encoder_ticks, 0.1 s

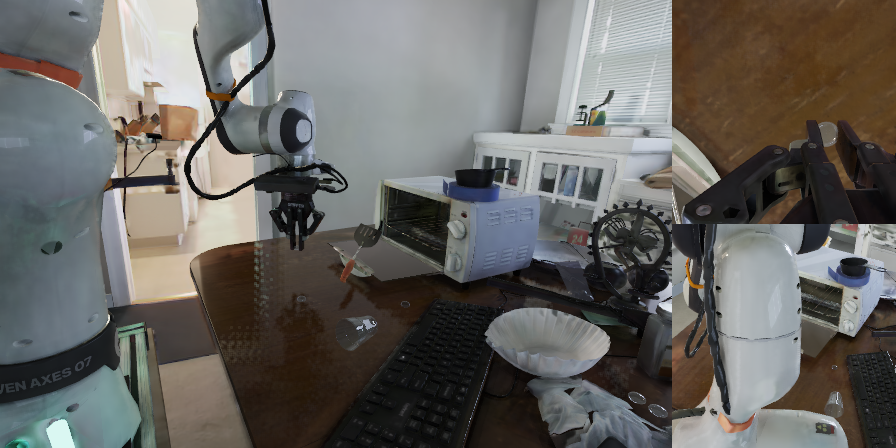R joints 24 15 13 -132 -6 147 -4, 422 317 74, -1 0 -100, -71 71 0, 18. Camera 90 -432 354, 49 83 -27, 86 -50 1
2317,2217,2193,551,1977,3716,2000,18

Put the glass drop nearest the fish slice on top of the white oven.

2302,2188,2190,608,1994,3648,1986,0
